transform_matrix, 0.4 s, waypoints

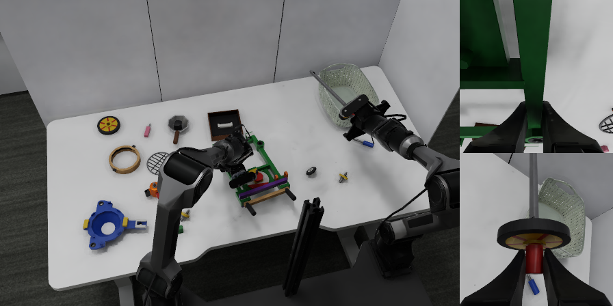R 348 -307 196, 81 -3 -59, 31 -83 46, 16. L 347 73 59, 38 7 -92, -18 98 0, 12. Camera -433 230 1231, 57 -12 -81, -21 -98 0
right matrix: 0.505 0.311 0.806 0.348 0.553 -0.833 -0.025 -0.307 0.663 0.458 -0.592 0.196; gripper: 0.016
left matrix: -0.907 -0.183 0.380 0.347 -0.168 0.983 0.073 0.073 -0.387 0.002 -0.922 0.059; gripper: 0.012

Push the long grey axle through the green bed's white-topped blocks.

right matrix: 0.392 0.426 0.815 0.353 0.676 -0.735 0.059 -0.283 0.624 0.528 -0.576 0.184; gripper: 0.000
left matrix: -0.899 -0.170 0.404 0.315 -0.155 0.985 0.070 0.121 -0.410 0.000 -0.912 0.066; gripper: 0.000
